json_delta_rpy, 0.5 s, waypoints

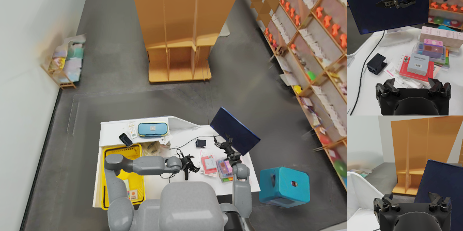R 528 -336 282, 92 25 -29, 26 -97 -2, 89. L 350 -167 184, 24 -61 -75, -91 -42 5, 88. Camera 50 -5 1488, 47 0 -88, -2 -100 -2

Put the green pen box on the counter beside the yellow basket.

{"left": {"position": {"x": -26.2, "y": 188.4, "z": 78.0}, "rotation": {"roll": 9.0, "pitch": 7.8, "yaw": 26.1}, "grip": 1.00}}
